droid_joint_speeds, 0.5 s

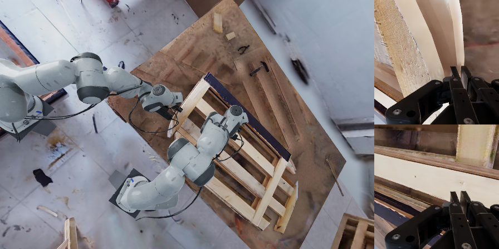R joints 32 27 -49 -112 -16 145 0, 644 -612 215, 15 -52 -84, -1 85 -53, 9. L joints -37 55 -17 -86 -12 178 -29, 550 -264 78, 30 -58 -76, 9 81 -58, 9. Camera -12 8 1405, 36 -26 -90, 55 -72 43

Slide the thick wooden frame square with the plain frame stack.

[0.00, 0.00, 0.00, 0.00, 0.00, 0.00, 0.00, 0.90, -0.04, 0.03, 0.02, 0.07, 0.00, 0.00, -0.03, 0.89]
